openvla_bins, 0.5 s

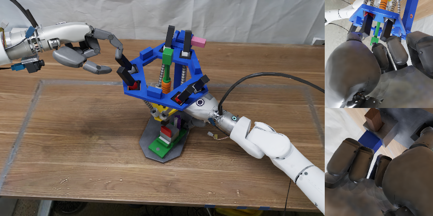R 64 14 996, -30 9 95, 55 83 9, 88, tips -44 -117 235, -42 -225 236, -7 -141 131, 15 -145 126, 32 -144 124. L -113 -104 672, 73 58 36, 49 -81 32, 29, tips -49 141 237, -47 178 237, -18 134 146, 1 139 144, 16 150 121. Camera 853, 1 -61 -79

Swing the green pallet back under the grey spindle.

122 120 134 122 130 146 242 128 128 128 128 128 128 128 128 128 128 128 128 128 128 128 128 128 128 128 128 128 83 128 128 128 128 128 128 128 128 128 128 128 128 128 128 128
